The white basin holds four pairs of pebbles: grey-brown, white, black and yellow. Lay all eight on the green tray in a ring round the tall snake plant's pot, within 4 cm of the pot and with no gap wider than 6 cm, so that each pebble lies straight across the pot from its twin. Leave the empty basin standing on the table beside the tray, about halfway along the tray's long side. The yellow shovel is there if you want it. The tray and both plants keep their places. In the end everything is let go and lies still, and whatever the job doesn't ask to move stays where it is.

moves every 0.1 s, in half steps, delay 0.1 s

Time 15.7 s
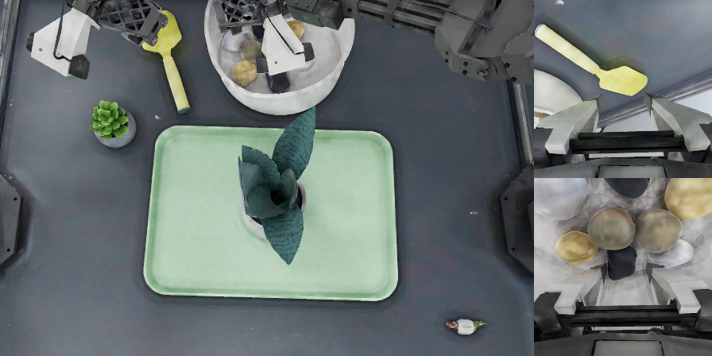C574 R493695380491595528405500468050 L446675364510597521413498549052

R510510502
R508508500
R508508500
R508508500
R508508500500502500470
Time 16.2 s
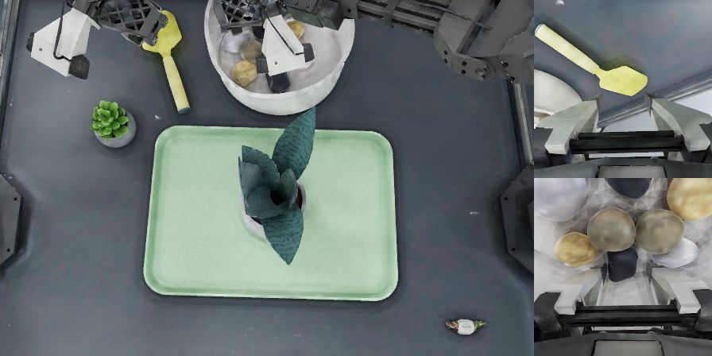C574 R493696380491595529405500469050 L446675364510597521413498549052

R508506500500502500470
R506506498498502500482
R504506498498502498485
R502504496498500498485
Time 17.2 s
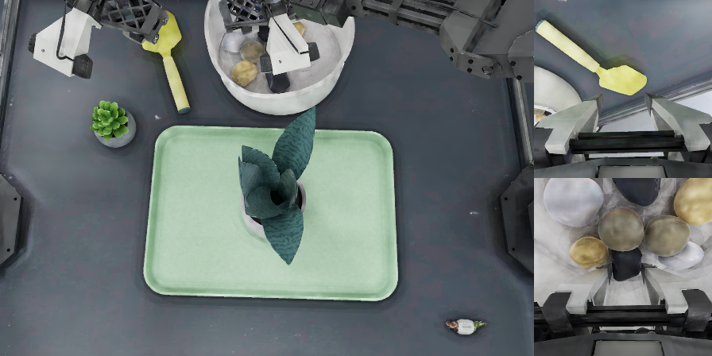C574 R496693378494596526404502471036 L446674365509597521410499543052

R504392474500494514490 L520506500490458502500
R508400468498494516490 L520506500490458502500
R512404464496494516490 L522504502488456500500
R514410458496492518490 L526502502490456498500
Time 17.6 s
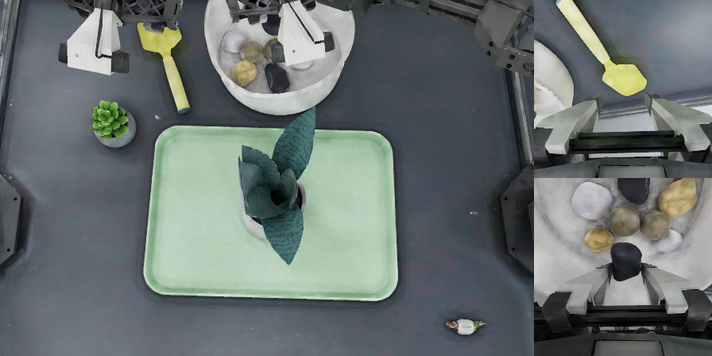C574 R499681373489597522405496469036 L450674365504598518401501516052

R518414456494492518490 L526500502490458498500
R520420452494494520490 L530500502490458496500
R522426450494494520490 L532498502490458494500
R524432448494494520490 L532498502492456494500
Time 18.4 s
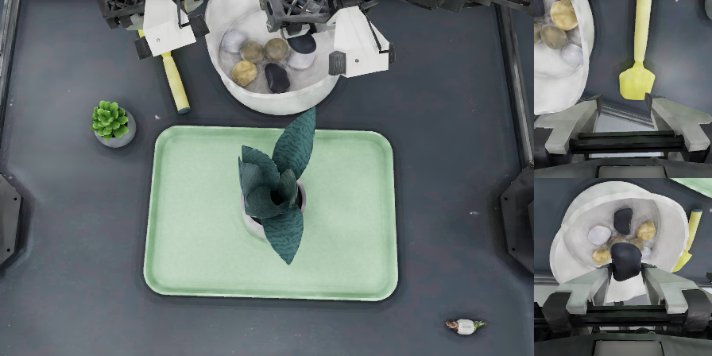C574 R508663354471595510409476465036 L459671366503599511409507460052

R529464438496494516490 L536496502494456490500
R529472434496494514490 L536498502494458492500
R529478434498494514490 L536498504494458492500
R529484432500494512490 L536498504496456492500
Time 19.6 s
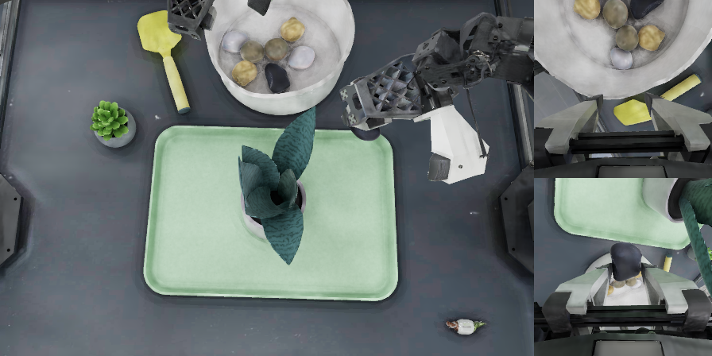C574 R528661319458591505415463463036 L476669367510599510473512405053

R517518432508496500490 L536502504498458492500
R511522432508496498490 L536502506498458492500
R507524432510496498490 L534502506498458490500
R499524430512496496490 L536502506498458490500
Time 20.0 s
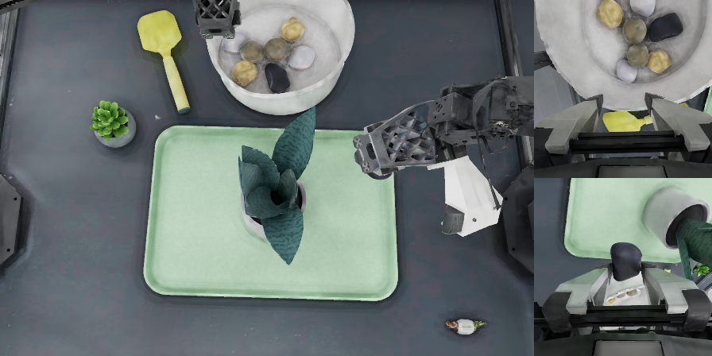C574 R532665307459591508414465462036 L482670367511599512501512401053

R495526428514496494490 L536502506498456490500
R487528430516496494490 L536502506500458490500
R481530432518496492490 L536500506500458490500
R473530436518498490490 L536500506500458488500
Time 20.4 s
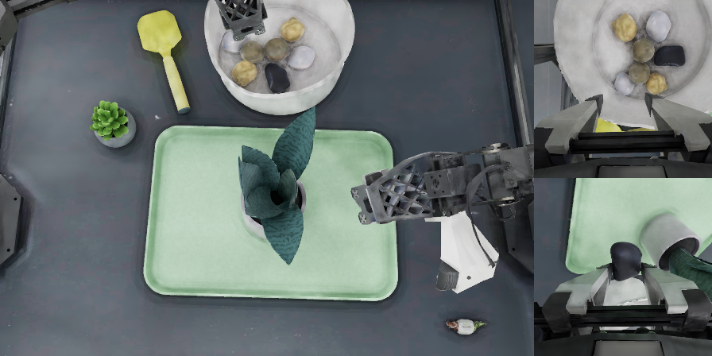C574 R532670295462591515413470461036 L488670367513598514530509405053

R461522436520498490490 L536502506500458488500
R451520438520500490490 L534504508502458488500
R445520441520500490490 L536502508502460488500
R439520445518502490490 L536500510504460488500
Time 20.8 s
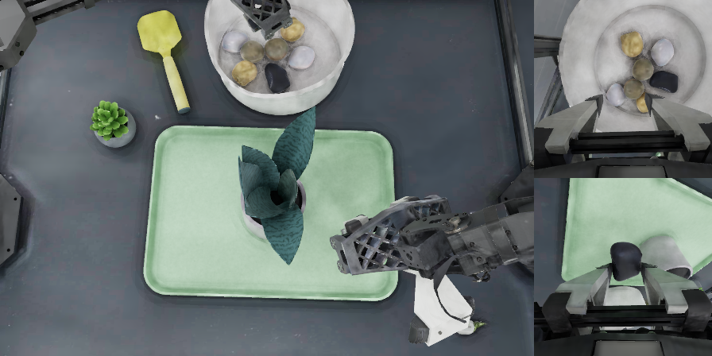C574 R527675284470592525410482460036 L493672368515597517556506417053

R436518449518502492490 L536500508504460488500
R434516453518502492490 L538500508506458488500
R430516455518502492490 L536502510506458490500
R450508468512502496490 L526498508506476492500
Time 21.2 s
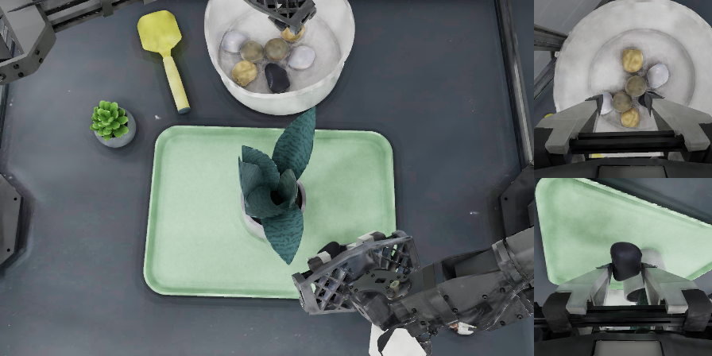C574 R517679276477591536408492461036 L499673369515596522577503436053

R452506476510502498490 L522496508506480494500
R450504482510502498490 L520496510506476494500
R450506482510500498490 L520496510506474494500
R462500484506498500490 L516496506504486496500
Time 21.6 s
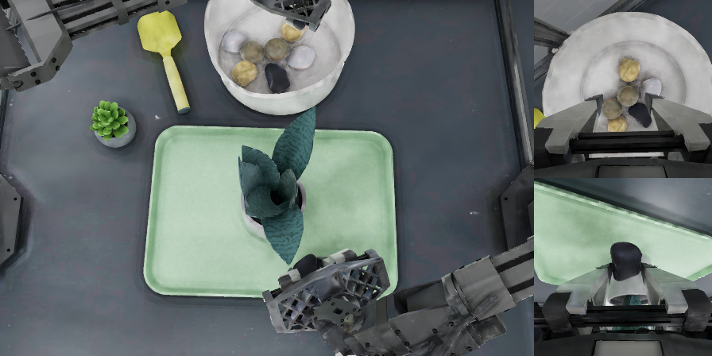C574 R510682273482589542407498463036 L502673369514595527586501450053

R466498488504498502490 L514494506504488498500
R466496492504498502490 L512492508504488498500
R468498494 L512494508504488498500
R468498498 L512494508506490498500
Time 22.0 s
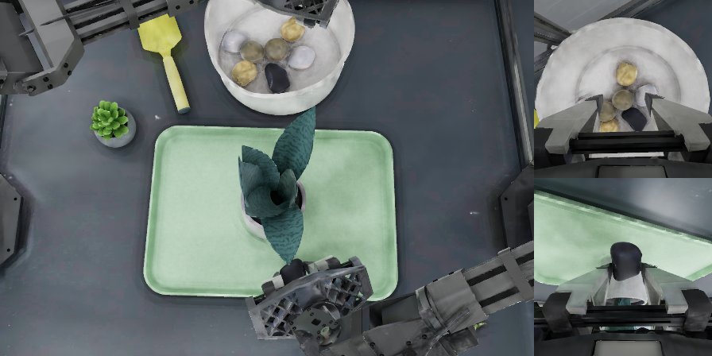C574 R506683272483588544407500464036 L505674370513595529591501458053

R470496500504498502490 L510494506506490498500
R472496502 L510492506504490498500
R472494504 L510494506504490498500
R474492502 L508494508504492498500
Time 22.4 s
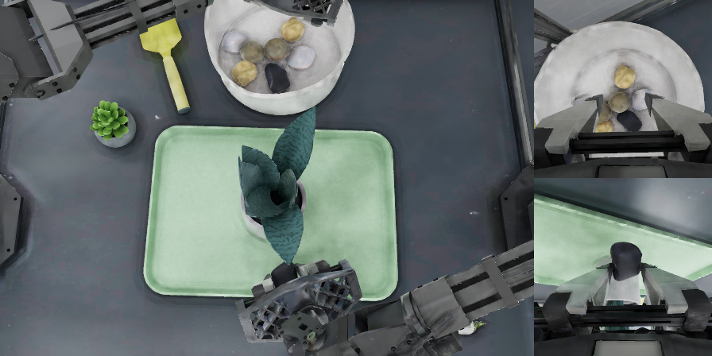C574 R503685271484588546407501464036 L506674370511594531593501464053

R478492502 L506492506
R484492502 L502492506
R486490500 L502492504
R488490500 L502492504
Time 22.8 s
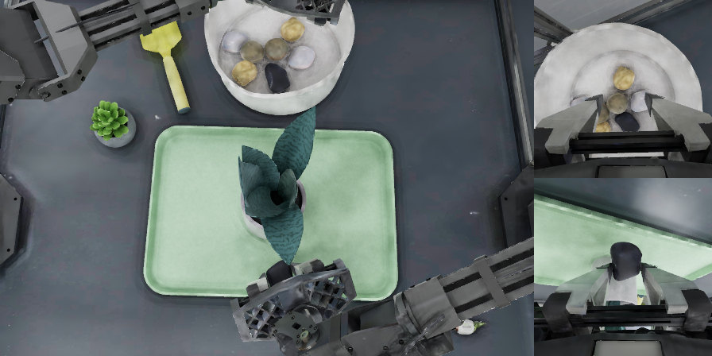C574 R502685272484587546407501464036 L507674370511594532594501467053

R486490500 L502492504
R486490500 L502492504
R490494500 L502494502
R494496502 L502494502
L502496502
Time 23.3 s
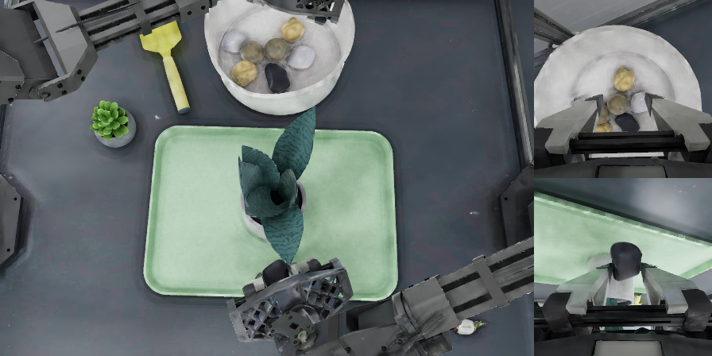C574 R500684272482587546407500464036 L507673371511594533594501467053

L502496500
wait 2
R498516514502500498490 L500528502
R496532530 L500558506
R496546538 L498584510
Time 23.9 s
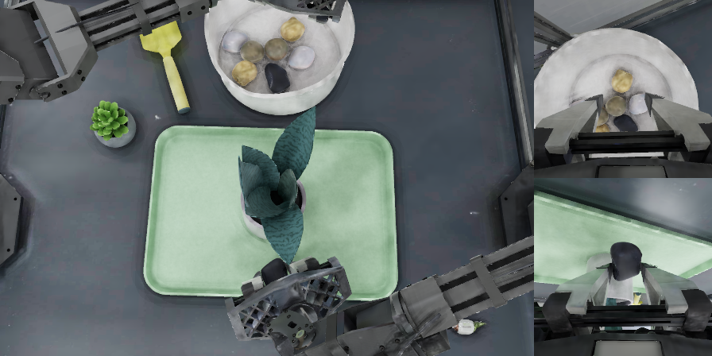C574 R500685273482587546407501463036 L508674371513593534594499467053

R498554538 L496600510
R504546528 L494602514
R506532518 L494600516
R506518508 L490580516
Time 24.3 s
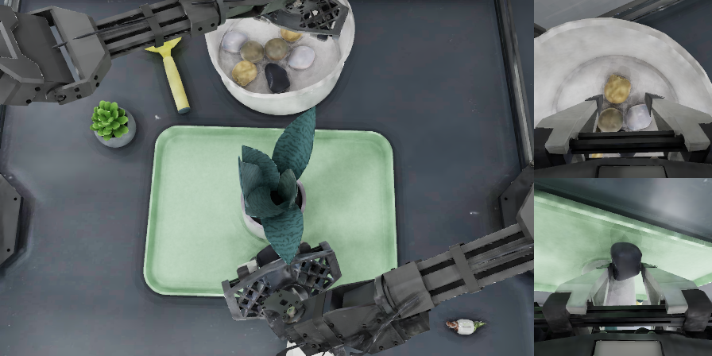C574 R498692279482587547407501463036 L510688372513593534594499466053

R506512504 L488560514
R508508502 L486536512
R508506500 L486522508
R508506502 L488516506
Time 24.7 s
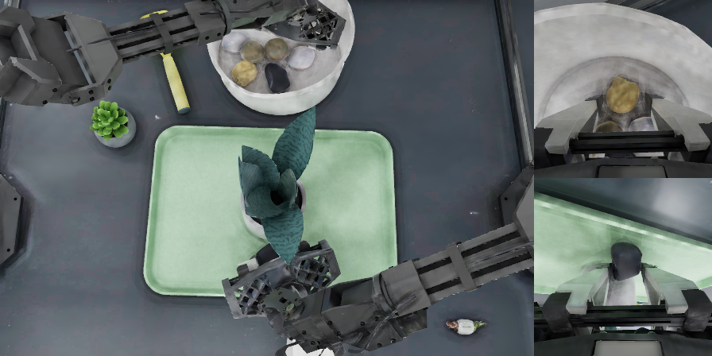C574 R498693279482587546407501463036 L510695373513593534594499466053

R508506502 L488514506
R506504500 L486516506
L488514506
R502500500500500500514 L488514504498498502468
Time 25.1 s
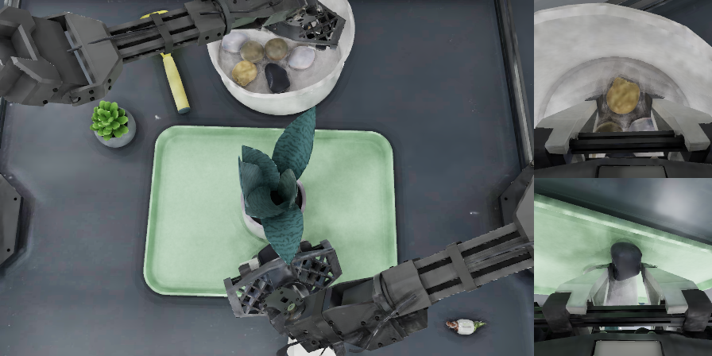C574 R499694279483587547407501463036 L510696373513593534594500466053

R500498498500500500513 L492508504498500502468
R500498500500500500510 L490510502498500502480
L492508502498500502484
L492508500498500502484
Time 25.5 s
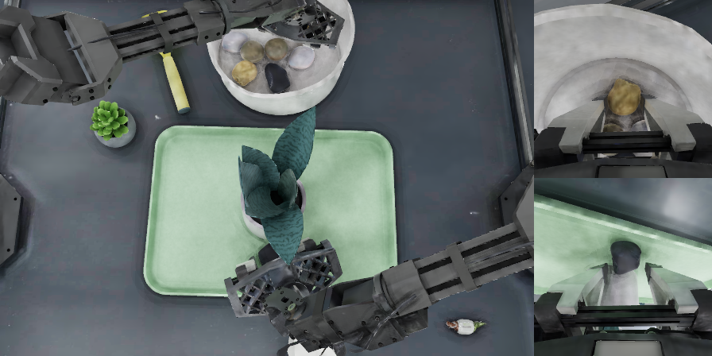C574 R499694279483587547407502463048 L510696374513593534594499466038

L492508500498500502484
L492508502
R502476486 L492480496
R504454472 L490454492
R524444466494502504500 L488436484
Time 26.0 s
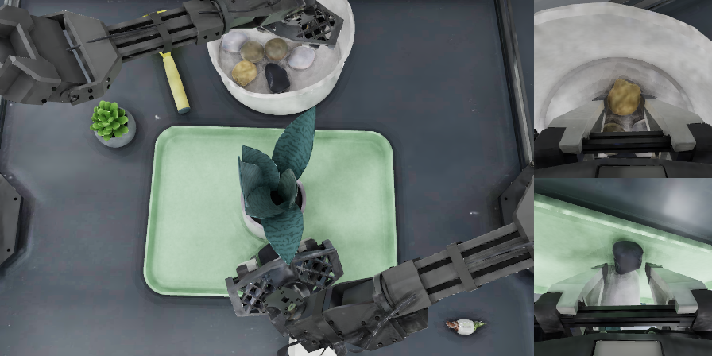C574 R500693279485587547406503465048 L508696373512594533594500466038

R544446462490506508500 L494414480
R564460477484512510508 L496404472506508494490
R576476493482516510508 L494404462508512492490
R576484507480518512505 L490416454510514490490
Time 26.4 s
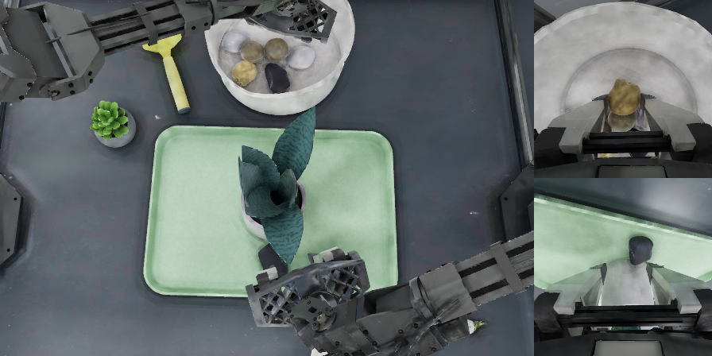C574 R508686275484589543405498470053 L504687371510594533594502467038

R578488513480520512500 L489422446510516490490
R574490521478524512500 L483430440510518490490
R572492529478526512500 L479436440512518490490
R566492541478532514500 L475446438512516490490
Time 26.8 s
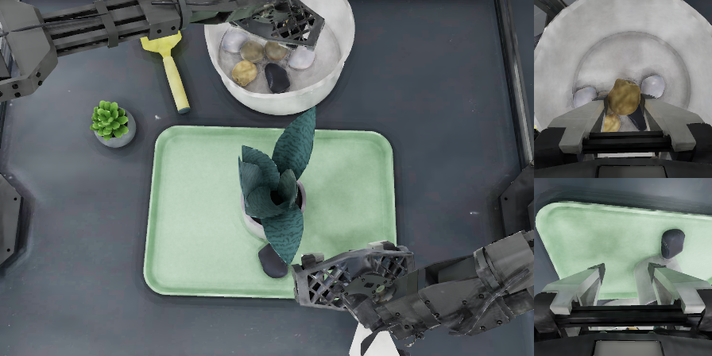C574 R522684278483592534402488484055 L499678363515592536591500460038

R560490545478534514500 L475452438510518490490
R550488552480536514500 L473458438510518490490
R543486556480536514500 L471462438510518490490
R529482560480538512500 L469466436510516490490
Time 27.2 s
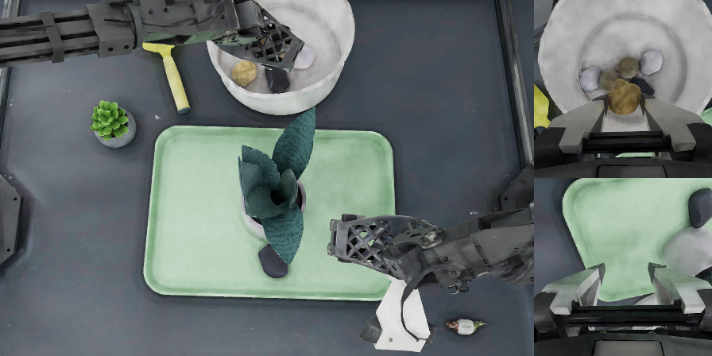C574 R532682286481595526403478506055 L493673354522590539588499452038

R519480564482538512500 L469472434508516492490
R509478566482540512500 L469474434508516492490
R501476566484538512500 L469478436508516492490
R491476568484538510500 L467480436508516492490
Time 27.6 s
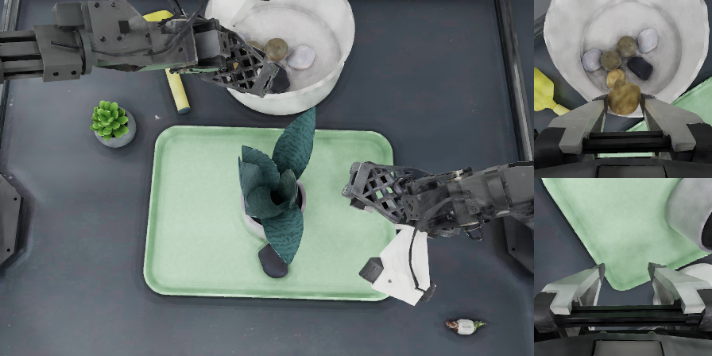C574 R535677298479595521409473532055 L486670344528587541584498445038

R485474566484538510500 L467484436506514494490
R475472566484538510500 L467490432506514494490
R469470566486536512500 L469492432506514494490
R465474568486536510500 L471494432506514496490
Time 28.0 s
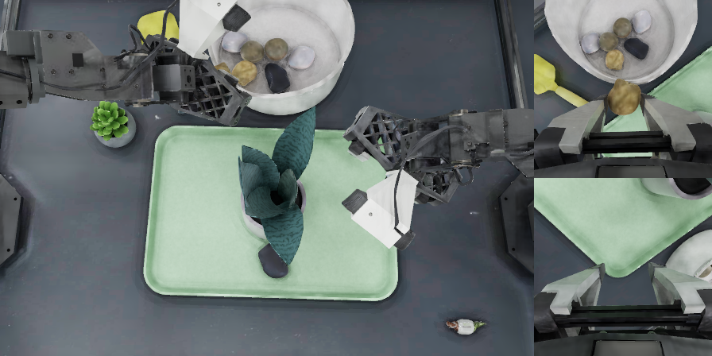C574 R533673310478596517421472555055 L479667335534584542580497440038

R461478568486536508500 L471496432506514496490
R457480568484536508500 L473498430506514496490
R455482566484536510500 L475502428504514496490
R451484566486536510500 L479504426506516498490
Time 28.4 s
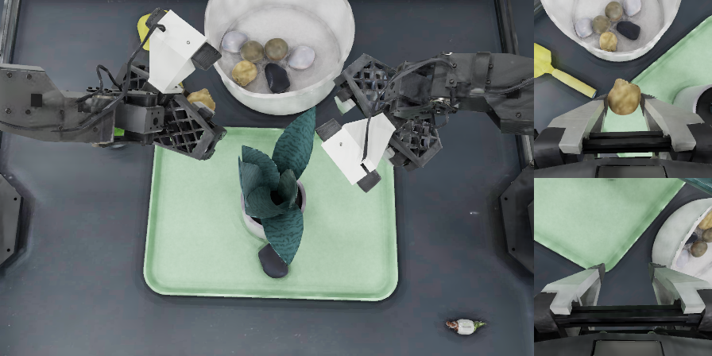C574 R528669322476596515437473573055 L473667324539582542576497435038

R449486564486536508500 L483506426506516498490
R447490565484538508500 L487510424506516498490
R445492565484538510500 L491512424506516498490
R443496563484538512500 L497516424506514500490
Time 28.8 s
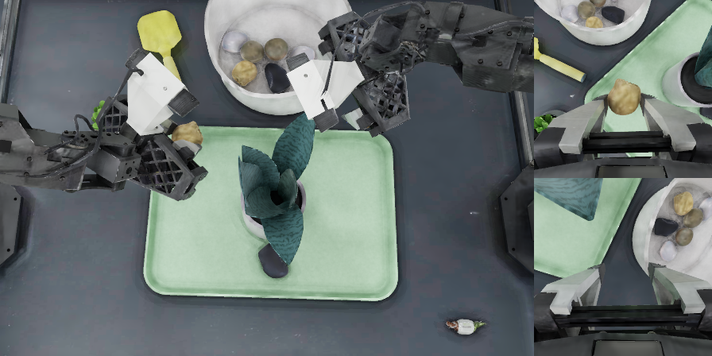C574 R520667333475596512456478587055 L469667312544579541572496430038

R441498561484536512500 L501516424506514500490
R441502561484536512500 L509516424508516500490
R439504561484538512500 L513522426508516500490
R437506561484538514500 L517528428508516500490
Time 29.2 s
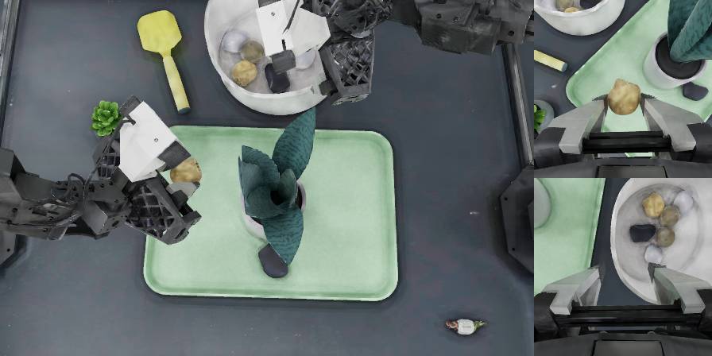C574 R511667343471595509478484596055 L470668299550577541567496426038

R437506559484536516500 L519530432508516500490
R437508561486536516500 L523534434508516500490
R437508563488536518500 L529534434508516500490
R456504542494522514500 L524522456506512500490
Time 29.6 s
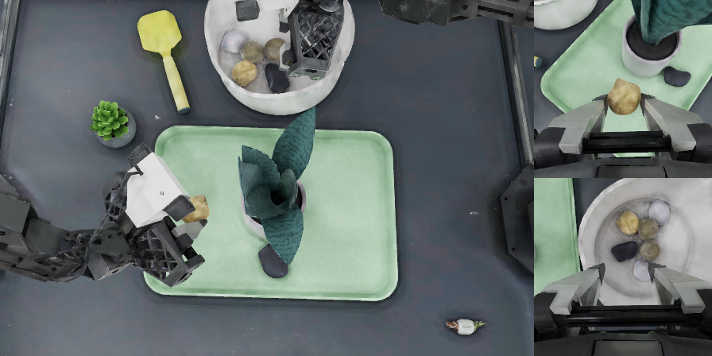C574 R501670353467594507502493600055 L473673288554575539561497421038

R460500538496520514500 L524522462506512500490
R458498538496522514500 L526524464506510498490
R458500540496522514500 L528526464506512498490
R472498530498514510500 L522516468504510498490
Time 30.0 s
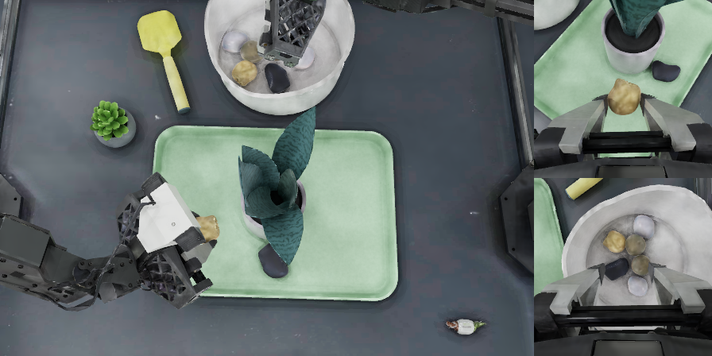C574 R495672359462592509516497599055 L476677283556573538557499418038

R476496528500512510500 L518516478504508498490
R476494528500512510500 L516518484504508498490
R476492528500512510500 L514520484504508498490
R480492526500510508500 L512520484502506500490
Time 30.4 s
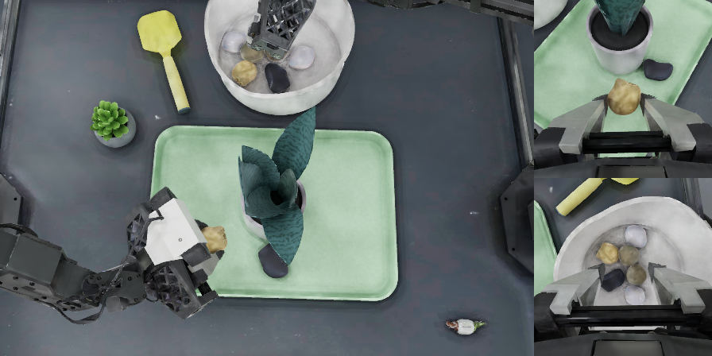C574 R492673363460591510523499597055 L479680281559572537554499416038

R482490526502510508500 L510518486502506500490
R482490524502510508500 L510518486504506500490
R482490522502510508500 L510518486504506500490
R482492522502508508500 L508516486504506500490
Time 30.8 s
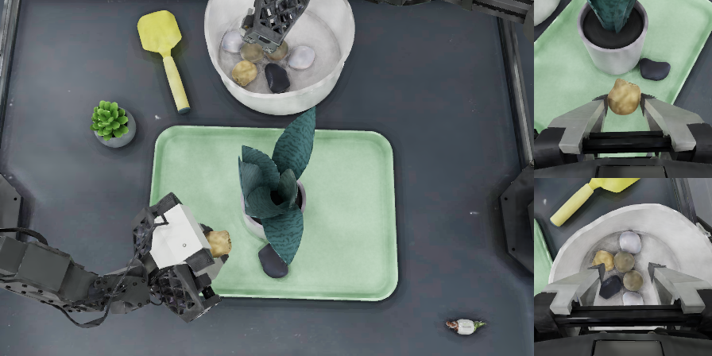C574 R491673366459590512528500596055 L480682280560571536552499415038

R486490518502506508500 L506512488
R490486514502504506500 L504508490
R492488510 L504506490
R492488508 L502506490
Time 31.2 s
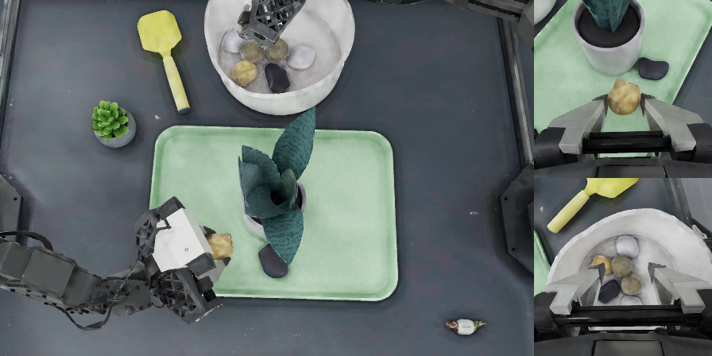C574 R490674367458590514531500595055 L481683279561570536551499414038

R492488506 L502504490
R492490508 L502506490
R494490506 L504504492
R496494504 L504500496
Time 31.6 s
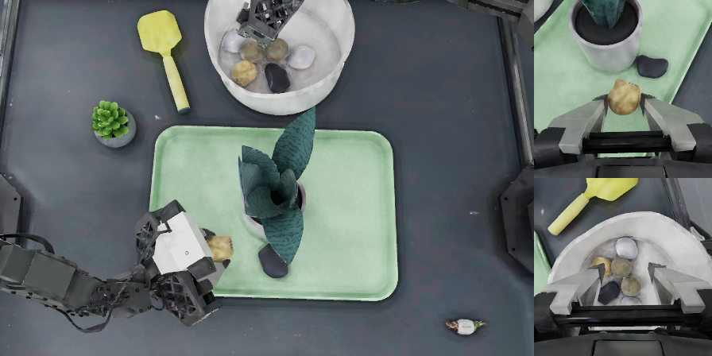C574 R489673368457589514531500595055 L480684278561571536550500414038

L504498498
hold
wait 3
R492528504 L506522506
R484556506 L514542510
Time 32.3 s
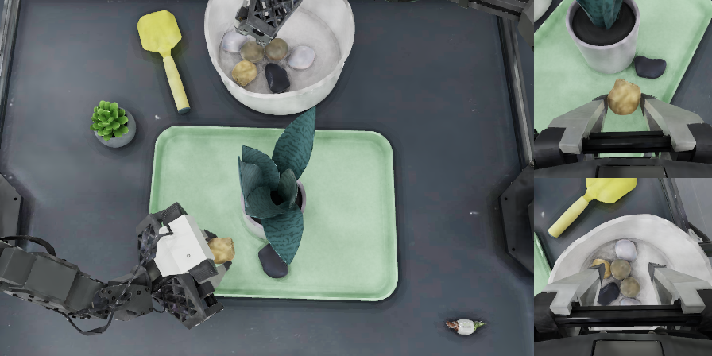C574 R489673368456589514531500595055 L481684278561570536550500414038

R480574506 L524552518
R480580504 L528552528
R478580504 L524538526
R478578502 L516524520
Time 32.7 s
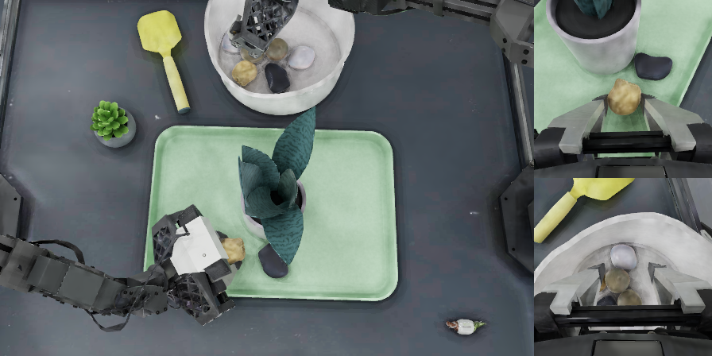C574 R486686370456589515533501594055 L485693280562570535550500413038

R482562500 L508510512
R486542498 L504502508
R488518494 L502500508
R492506492 L502500508
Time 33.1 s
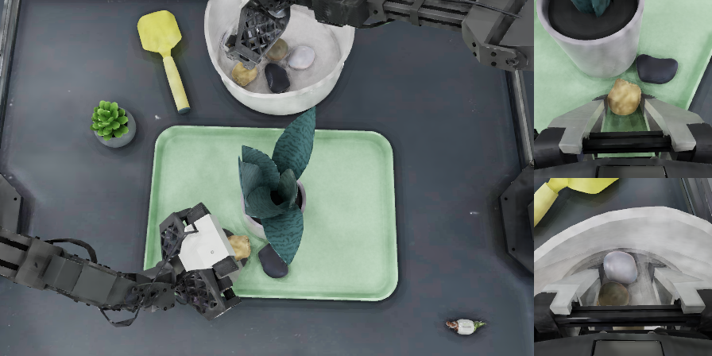C574 R484695372456589515534501594055 L486695281562570535549500413038

R498508488 L502500508
R498506488 L500498508
R498506488 L500498506
R498506488
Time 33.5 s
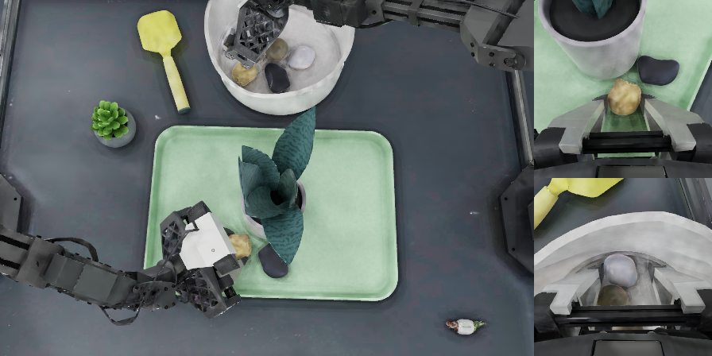C574 R483695372456588515533500594055 L486695281562570536550500413038

R498506488500496500464 L500498502498500500514
R500506490500498500464 L500500500498500500513
R502506496500500498477 L500500500500500500510
R506506498500500498481
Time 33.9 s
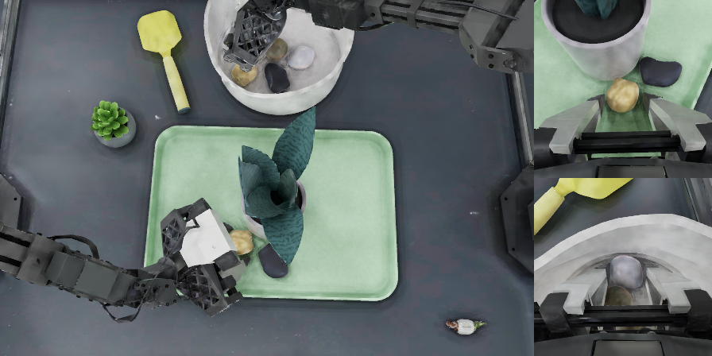C574 R482695371455588515532500595039 L487695282561571536550500414048

R506506498498500498481
R506506498498500498481
R508508498
R512480498 L486478488
R516452494 L474456478
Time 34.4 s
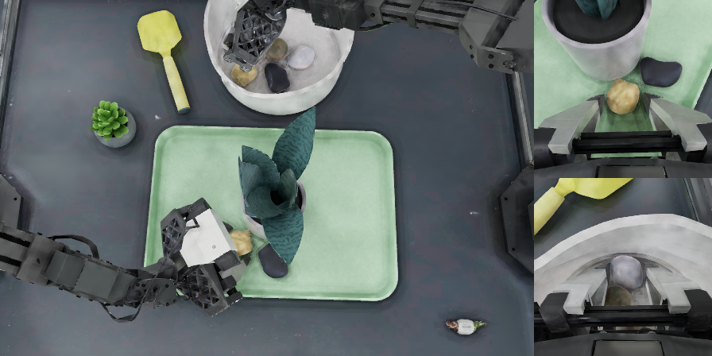C574 R482695371455588515532500595039 L486695282561571536551500414049

R526428492 L468438482
R530408494 L466434490500504502500
R536398492504504504490 L470436510498504504506
R544402488504504502490 L474438524498504504506
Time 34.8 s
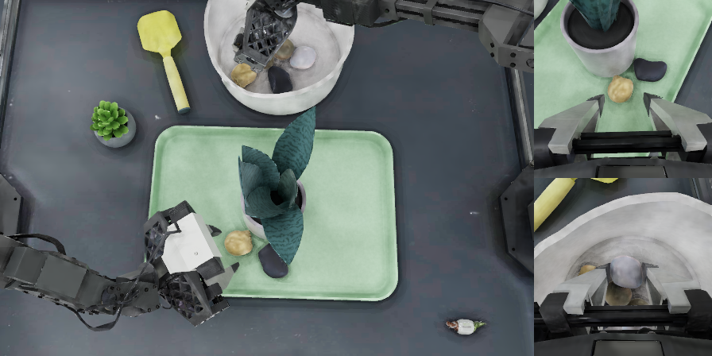C574 R488690367459590512531501595039 L482684279562570535548500413050

R552416484504506500490 L478444538498504504500
R556424477504506500490 L480446546498506504500
R560432471504506500490 L482450552496506504500
R560438467504504500490 L485454554496506504500
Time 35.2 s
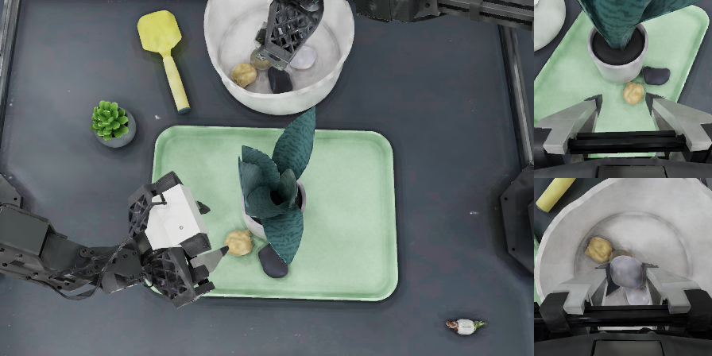C574 R498680362462591514533500594039 L479673285562572532544502410054

R558444463504504500490 L489458558496506504500
R558450461504506498490 L489464560496508506500
R558456455502506498490 L493468562494508506500
R558462453 L499468564492508504500
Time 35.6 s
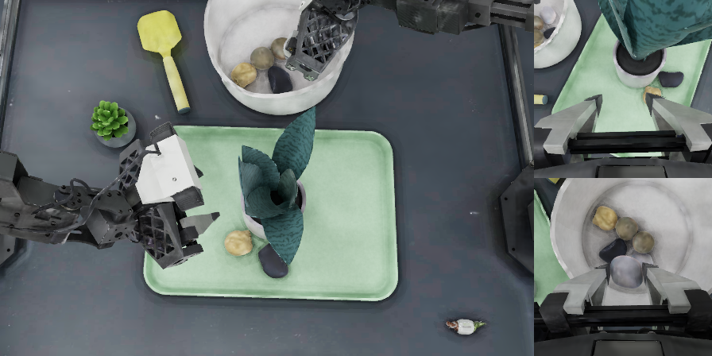C574 R509674355466593515535498594039 L477665295560575528538504408054

R554466451504504500490 L509470566492508504500
R552470448504506500490 L513474568492508504500
R545474444504506502490 L517484568492506504500
R541480438504504502490 L521488570490506504500
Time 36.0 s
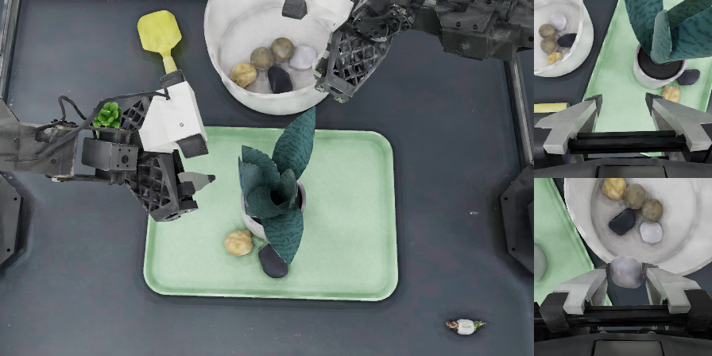C574 R519670345468593516538497593039 L476661307557579522531504405054

R533484436506504504490 L525500572492506508500
R525488432506504504490 L529506572492506508500
R519492430508504506490 L535510570492506510500
R513494428508504508490 L537512568492506510500
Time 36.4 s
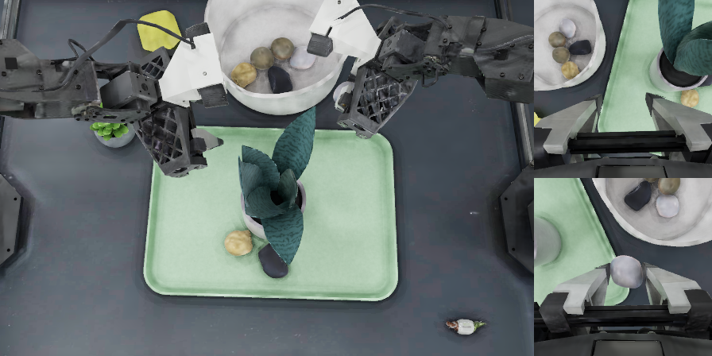C574 R525669332468593519541495591039 L479661319553583516524503403054

R505496426508504510490 L541514566492508510500
R499502428508502512490 L543516566494508512500
R493504428510502514490 L547516566496508512500
R487506426512502514490 L549516562496508512500
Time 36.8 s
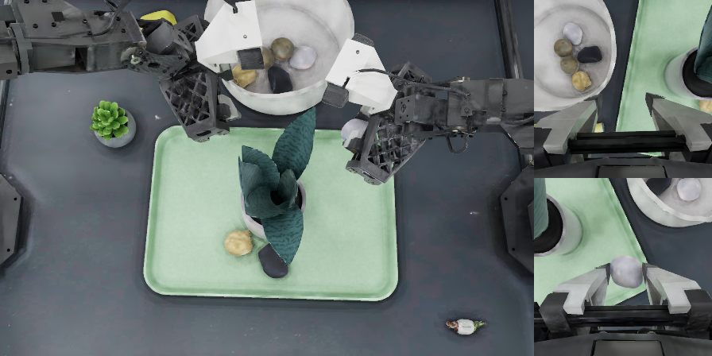C574 R527670318465590524544494589039 L485664330546588509517501402054

R481508426512502516490 L549516562496508512500
R479508428514502518490 L549516562496508512500
R477510430514502518490 L551516562496508512500
R475516428516500518490 L553514562498508510500
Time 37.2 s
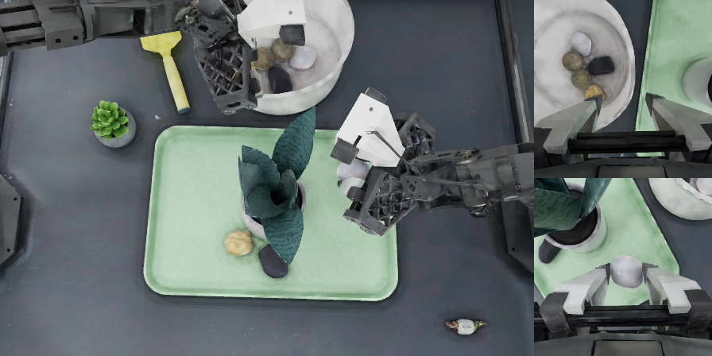C574 R525671304457585530549494587039 L493668339537593504511500401054

R473520430518500518490 L553510562498508510500
R475522432518500518490 L551510562498508510500
R482516458514498512490 L532504544500504506500
R484516466514500510490 L528500542500504504500
